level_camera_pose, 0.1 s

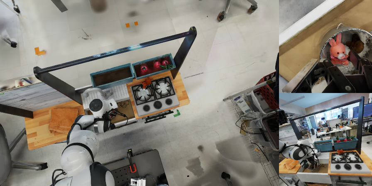R -222 1160 140, 0 100 0, -96 0 28, 46. Camera 1232, 0 97 24, 100 0 0
R444790285500600500404500528046

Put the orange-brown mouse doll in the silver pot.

R444784285500600500404500528046
